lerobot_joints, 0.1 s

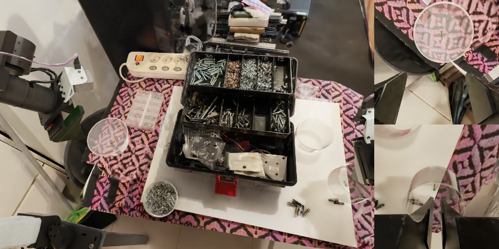R joints -19 90 62 -47 -12 -37, 289 -393 81, 30 12 -94, 34 -94 -1, 10. L joints 6 82 75 -69 20 51, 274 305 174, 27 -32 -91, -75 -66 1, 86. Camera 80 -86 646, 43 19 -88, 21 -97 -11
{"right_j1.pos": -18.9, "right_j2.pos": 90.2, "right_j3.pos": 62.2, "right_j4.pos": -47.3, "right_j5.pos": -12.3, "right_j6.pos": -36.8, "right_grip.pos": 11, "left_j1.pos": 5.6, "left_j2.pos": 81.5, "left_j3.pos": 74.9, "left_j4.pos": -68.6, "left_j5.pos": 20.5, "left_j6.pos": 51.5, "left_grip.pos": 99}

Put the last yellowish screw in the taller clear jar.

{"right_j1.pos": -19.8, "right_j2.pos": 84.8, "right_j3.pos": 69.0, "right_j4.pos": -58.3, "right_j5.pos": -13.3, "right_j6.pos": -37.6, "right_grip.pos": 35, "left_j1.pos": 5.6, "left_j2.pos": 81.5, "left_j3.pos": 74.9, "left_j4.pos": -68.6, "left_j5.pos": 20.5, "left_j6.pos": 51.5, "left_grip.pos": 100}
